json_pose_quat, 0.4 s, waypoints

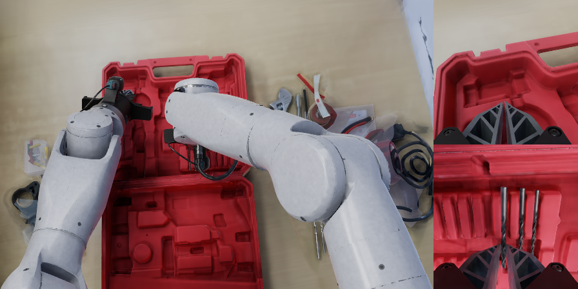R 523 -46 32, 15 -3 -99, 16 99 0, 4. L 665 88 32, 69 -26 -68, -35 -94 0, 2. Camera 110 4 1101, 36 -7 -93, -19 -98 0
{"right": {"position": [0.523, -0.046, 0.032], "rotation": [0.078, 0.081, 0.994, -0.007], "gripper": 0.004}, "left": {"position": [0.665, 0.088, 0.032], "rotation": [0.070, 0.901, -0.163, 0.395], "gripper": 0.002}}

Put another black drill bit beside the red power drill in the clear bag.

{"right": {"position": [0.525, -0.045, 0.066], "rotation": [0.081, 0.084, 0.993, -0.006], "gripper": 0.000}, "left": {"position": [0.658, 0.094, 0.020], "rotation": [0.065, 0.906, -0.162, 0.385]}}
